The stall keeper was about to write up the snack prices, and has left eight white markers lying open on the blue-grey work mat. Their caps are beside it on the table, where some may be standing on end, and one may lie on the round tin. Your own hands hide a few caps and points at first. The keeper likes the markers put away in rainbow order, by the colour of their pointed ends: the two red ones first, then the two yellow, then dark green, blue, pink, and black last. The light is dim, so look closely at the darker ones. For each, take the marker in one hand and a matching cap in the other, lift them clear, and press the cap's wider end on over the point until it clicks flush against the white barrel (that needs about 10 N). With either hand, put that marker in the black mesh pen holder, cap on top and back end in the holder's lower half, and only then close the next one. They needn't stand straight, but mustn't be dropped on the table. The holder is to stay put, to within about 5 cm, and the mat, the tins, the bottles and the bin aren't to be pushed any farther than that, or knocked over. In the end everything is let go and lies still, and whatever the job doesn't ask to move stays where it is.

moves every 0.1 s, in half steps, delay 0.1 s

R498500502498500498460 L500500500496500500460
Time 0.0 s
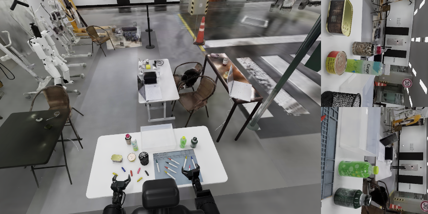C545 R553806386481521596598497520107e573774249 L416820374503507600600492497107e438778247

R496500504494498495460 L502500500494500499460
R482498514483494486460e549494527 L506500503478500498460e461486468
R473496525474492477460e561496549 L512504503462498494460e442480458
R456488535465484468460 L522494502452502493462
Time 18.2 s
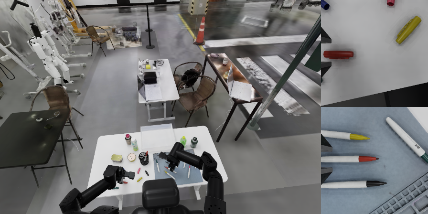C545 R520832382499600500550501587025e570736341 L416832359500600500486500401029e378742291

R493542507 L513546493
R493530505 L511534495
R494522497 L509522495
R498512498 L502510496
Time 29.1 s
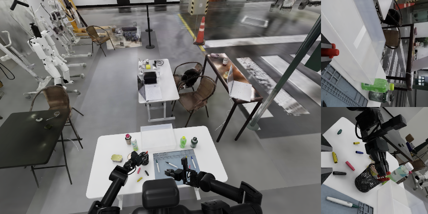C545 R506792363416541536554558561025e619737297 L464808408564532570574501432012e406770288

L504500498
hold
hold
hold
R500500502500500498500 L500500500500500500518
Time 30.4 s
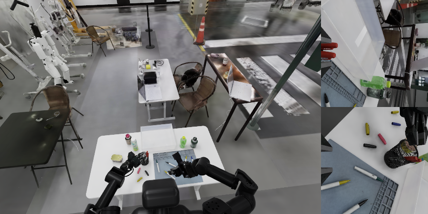C545 R514799366447582522571528565025e611734313 L459802402564534569575495434028e399767283

R521594524486478442500 L431496472454482493500
R514604516484480444500e384526584 L422494473449476492500
R511602511484480446500e373520575 L418494473447472492500
R503576506486486462500 L414490477448468494500
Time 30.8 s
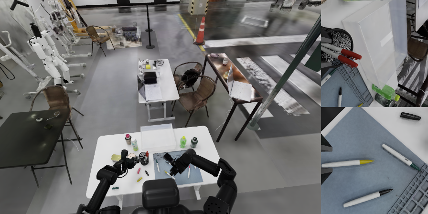C545 R519821369488599505565505576025e589738332 L444804393556558559583465456028e394764282

R503552506491490473500 L416492479450464497500
R505526507496496485500 L418502481452462497500
R500508504e486478517 L420512479452458495500
R502500504e500470514 L422524479454454495500
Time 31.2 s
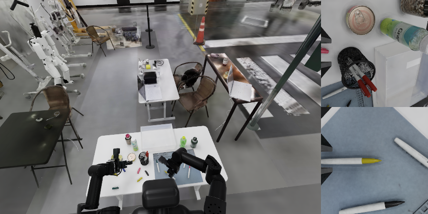C545 R519829369499600500563501578025e577739338 L430806386544576548589456490028e396764287

R505496507 L424532478456452497500e506496523
R502496502 L421542471454448501500e470480499
L408556460449448507500
L416560457453450509500
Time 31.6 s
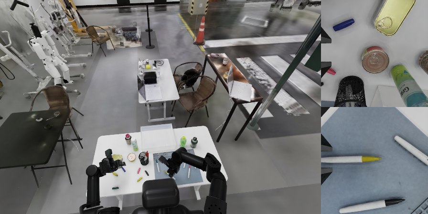C545 R519828369500600500563500578025e577736339 L412813381527591531583461540028e399765290

Re499478510 L426552462459450512500
Re499476512 L441548467462448514500e484492484
R506498505 L454548475466448514500e487494491
L468544478470456519500
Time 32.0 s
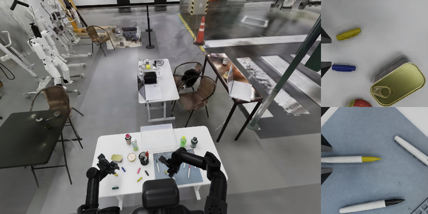C545 R519828370500600500562500578025e577734340 L399823375510599512561485577028e397764289

L489536489476460516500
L506522499487476509500e485486508
L496508500493490507500e481482508
Re497484508 L494502501498496504500
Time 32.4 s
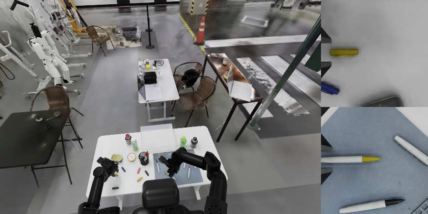C545 R520828369500600500562500578025e577733341 L398829373501600501545498589028e397764289

Re497486506
L496498502
L496498502
L496498502
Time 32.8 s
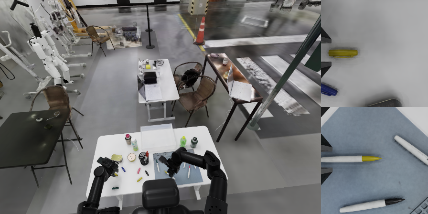C545 R520828370500600500563500578025e577732341 L398829373500600500545499589028e396763289

hold
hold
hold
hold
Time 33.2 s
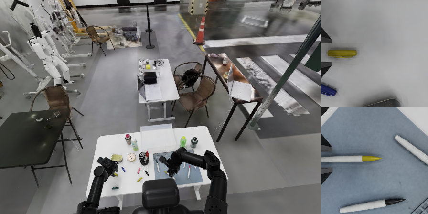C545 R520828369500600500563500578025e577732341 L397829373500600501545499589028e396763289

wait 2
R498504500 L500502500
R498508502500498500500 L498506502498498500500
R495522506 L493520505
R495536508498498498500 L491532509500496502500e486482517
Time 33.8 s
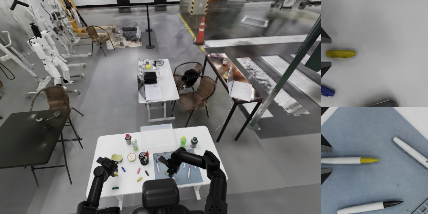C545 R518830370499600501562500579025e575732341 L396831374500600500544500590028e395762291

R493544505 L489540507e484480518
R493546505 L477540504
R496536504 L486530502
R498524502 L494518503
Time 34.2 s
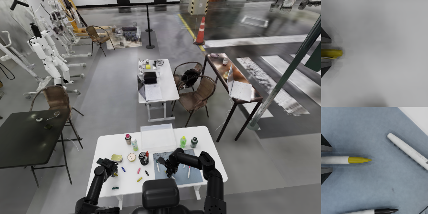C545 R516837371500600500561500579025e571735342 L393837375499600500543500591028e394760293

R502512502 L502510502
R504506500 L504504502
R504504500500500500475 L504502500500500498472e489490505
R504504500500500500475 L504500500500500498472e490490503
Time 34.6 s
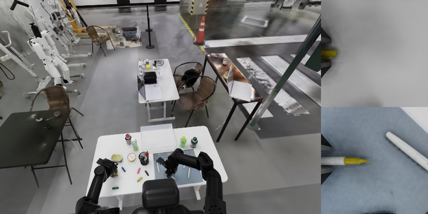C545 R516839372500600499561501579015e569736342 L394839376501600500542499591017e394760295

R504502500500500500485 L494498499498500502484
R504502500500500500489 L500500500500500502487
R504502500500500500489 L502500500500500500487
R504502498500500498489 L502502498500500500488
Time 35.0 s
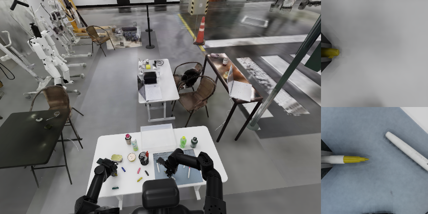C545 R516839372499600499561501579011e569736342 L393839376500600500542500591013e393759295

R504502500
hold
hold
hold
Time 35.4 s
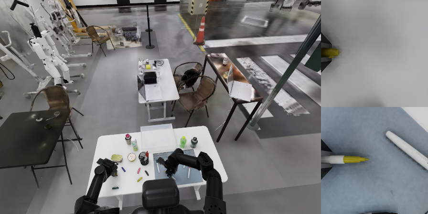C545 R516839372500600500561500579011e569736342 L393839375499600500542500591013e393759295

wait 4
R502492498 L500490500
R502482498 L500480500
R500456500 L498456502
R497434506502500504490 L496436502500502498490
R495436510507504511490 L498432504505512492490e459462488
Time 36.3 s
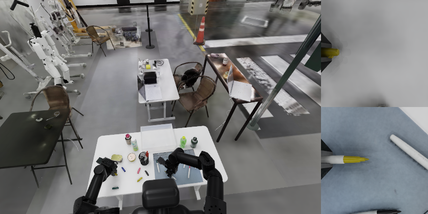C545 R517832371500600499561501579011e573733341 L394831375500600499543500590014e390756293

R495448508508506515490 L498440502509520487490e451452489
R492450501509510525490 L510430503516532484490
R488444501513512532490 L531418507520540478490
R485442494512514536490 L567412511525542477490
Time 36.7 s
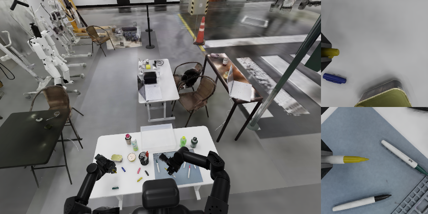C545 R516823372487599506565504576011e584731339 L397819376513599507558487580014e383750291

R475440491512512536490 L593410514527542477490
R473440491510512535490 L617410513529542477490e484476500
R473438491510512537490 L621408515532542479490e489480507
R475440491508512537490 L625408514536544482490
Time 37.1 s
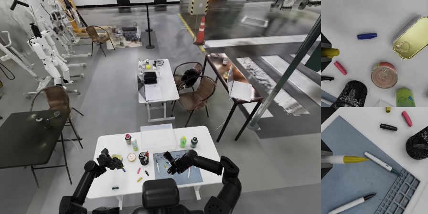C545 R511810371463591516570516570011e599730329 L418801378535592519574461554014e380746290

R475442489508512537490 L629408516536540482490
R475452491508512537490 L631414518540538482490
R477462489506510537490 L631418520542538480490
R477478487506510537490 L631442516544536483490
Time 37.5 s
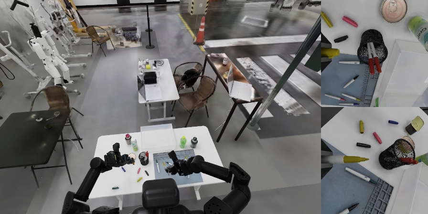C545 R506799370441577526569531565011e609731319 L445784381553580529579441518014e383748294

R477490487504510537490e522530450 L631462518546532483490
R476500483502508538490e513536455 L633480512546530483490
R477500489502510538490 L634488510548530485490
R483504490501508532490 L632490508546526485490
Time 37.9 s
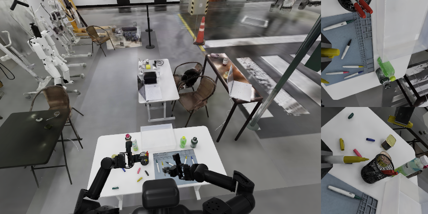C545 R500796368424556533562547562011e613735310 L471778385569561539572434477014e394758298

R485506490501506528490 L626490508546524485490
R491506493500504518490 L600494503535518490490
R495508493499502510490 L577498498525512493490
L540498500515506496490
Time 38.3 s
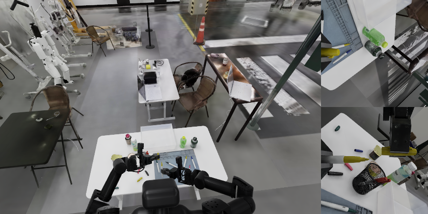C545 R498796367417542536555557561011e613740306 L493777387579543544561440448014e405766298

L519500496
L504500500
hold
hold
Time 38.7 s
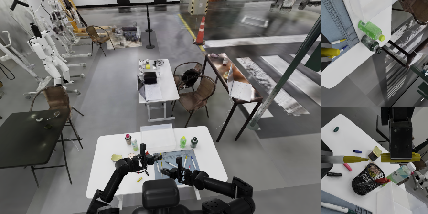C545 R498796367416541537555558561011e613740306 L497777387580540544559442445014e407767297

hold
L504498500
L504500500
L506500501
L506502501
L505508492
L502516486
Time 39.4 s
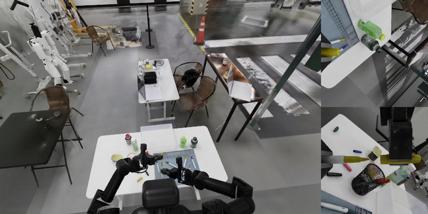C545 R498797367416541537555558561011e613740306 L498777386580540544559442445014e407768297

L501528472
L502536466
L502540462
L502540460
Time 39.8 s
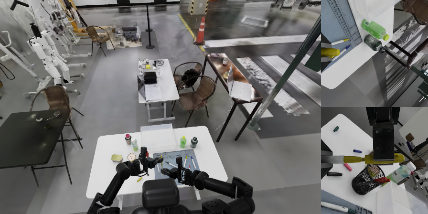C545 R498797367417541537555558560011e613740306 L498782382580539545560442444014e406769292

L502538460498502502490
R498496502 L505542456496504504490
R500494504 L505542458494504503490
R499494506 L505544456492506503490
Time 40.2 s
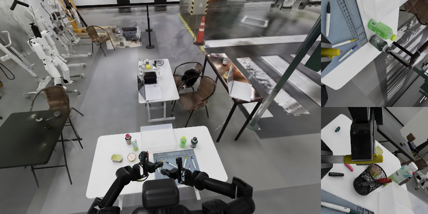C545 R497798366416542536555558560011e613740306 L498787376580540545560442444013e404770286

R501490510 L506540460494506503490
R500486514 L506538462493506505490
R500482518504504502490 L506536466491506505490
R502480522506504503490 L507532471491506505490
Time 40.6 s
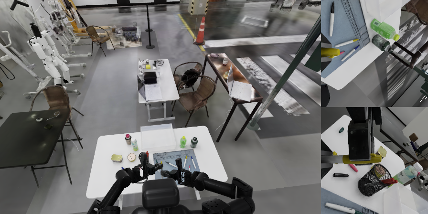C545 R497799364416543534555559560011e613741305 L498789374580539545560443444013e403770284

R502480522506504503490 L507532473491506505490
R502480522506504503490 L507532473491506505490
R502480522506504503490 L507530473492506503490
R501478524506504503490 L507530473492506503490
R501478524506504503490 L507530473491506505490
R501478524506504503490 L507530473493506505490
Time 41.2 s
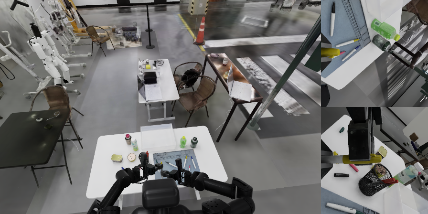C545 R497800363417543534555559560011e613741305 L498789374580540545560442444013e403770284

R501478524506504505490 L506520483494506503490
R501478524506504505490 L505512490494504501490
R501478524506504503515 L503494508496502502490
R502480522506504503515 L503478525500500500490
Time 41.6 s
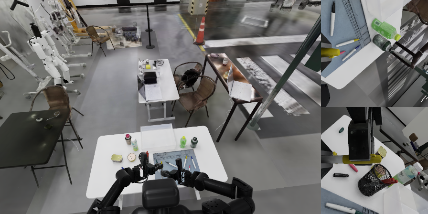C545 R497799364416543535555559560012e613741305 L498789374580540544560442445013e403770285

R506480515504502502512 L497478524
R514502485 L491484523504498500490
R532492481 L468488533513498505490
R545484475 L448484549523498509490
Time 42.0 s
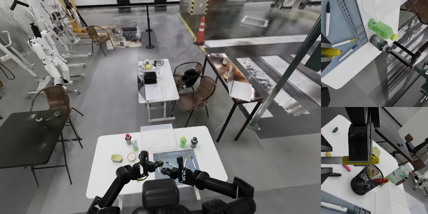C545 R500794366416540537554558561025e615738304 L497786379580539546560445442013e403768288

R536490480 L422482570533494516490
R522496484 L406478584538494520490
R509500489 L402482588538494522490
R503504492 L402488590538494524490e478478514
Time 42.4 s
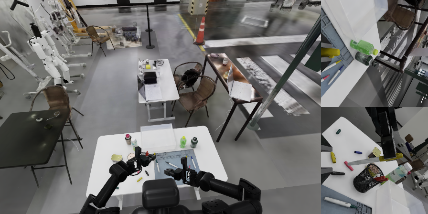C545 R506792364416540537555558561025e619734301 L482782393574536557567466434013e397764290

R499506494 L406496584536494524490e487484513
R501506494 L409496581532492522490
R501506494 L433504559522494517490
R501506494 L455510539515496512490
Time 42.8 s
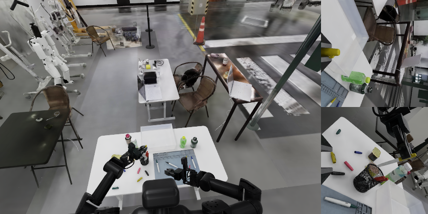C545 R506792364416540537554558561025e619733301 L464781409566531568573494432013e394760292

R501506494 L478530520508498505490
R500504496 L491550507
R500504498 L500576500
L500590498
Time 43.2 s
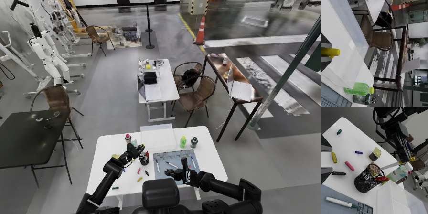C545 R506792363416541537554558561025e619734301 L459788414564529571574501432013e396761293

L500592496
L500586496
L500564498
L500544498
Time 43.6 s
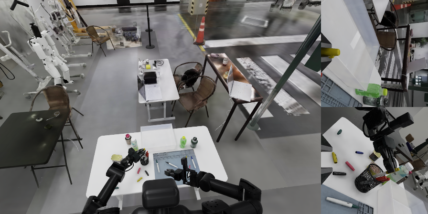C545 R506792363416541536554558560025e619734301 L459804413564530570574501432013e401765293

L500520500
L500508500
hold
hold
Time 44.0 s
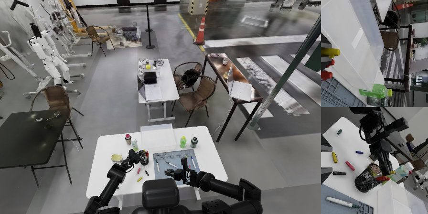C545 R506792363416541536555558560025e619734301 L459808413564530570574500433013e403767294

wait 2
R506500503498502498500 L500500502500500500517
R509500507496502496500 L500500502500500500517
R531496526483506488500 L498496498500500500513
R552494544472510481500 L496494496
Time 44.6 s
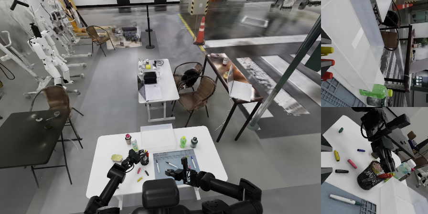C545 R508794363418545535557560556025e619732301 L459808413564530570574500432027e402766293

R575490570467516470500 L482482482
R588492582462522464500 L467470470
R593500591464526464500 L463470466490496497500
R591516588464528464500 L472478465481494492500
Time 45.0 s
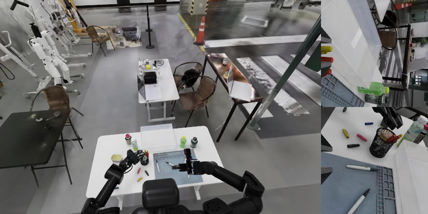C545 R524796375436572527577557529025e618727308 L456803409565530570574498433028e398765290

R591550586464530460500 L484486466469488485500
R591574584464532458500 L489496469458482479500
R577590567466534458500 L494500467452478477500
R566596557471536457500e417542563 L491498469448474474500
